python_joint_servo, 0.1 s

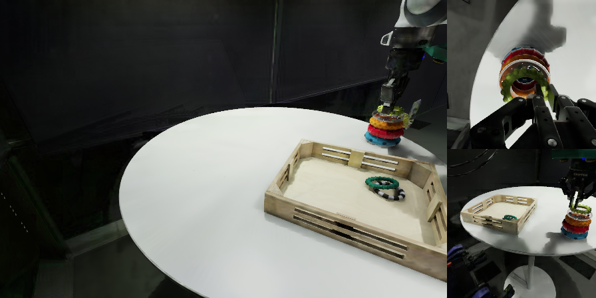R joints -8 13 -8 -117 1 130 -22, 569 -163 117, 0 0 -100, -11 99 0, 14. Camera 281 573 350, 76 -43 -48, -51 -86 -5
arm.servo_j([-0.137, 0.229, -0.148, -2.034, 0.011, 2.275, -0.378])
arm.gripper.move(0.014)

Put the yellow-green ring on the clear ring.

arm.gripper.move(0.003)
